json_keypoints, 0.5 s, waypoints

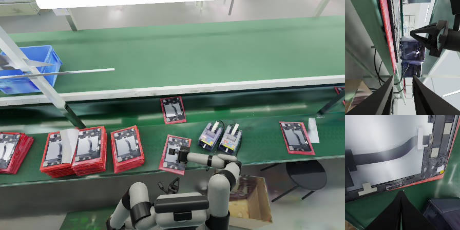R 412 -88 56, 40 -12 -91, 88 -24 42, 0. L 240 -18 23, 86 -52 -2, -1 -4 100, 27. Camera -91 28 1303, 56 -4 -83, -9 -100 -2
{"right": {"points": [363.9, -73.6, 164.9, 403.3, -85.6, 51.8, 420.9, -90.3, 60.2]}, "left": {"points": [137.1, 43.7, 24.6, 239.7, -19.2, 46.1, 240.1, -17.2, -0.5]}}

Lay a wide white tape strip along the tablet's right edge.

{"right": {"points": [364.0, -73.6, 165.0, 403.2, -85.7, 51.7, 420.8, -90.5, 60.1]}, "left": {"points": [132.5, 36.2, 20.3, 238.0, -21.1, 43.8, 237.8, -21.1, -4.3]}}
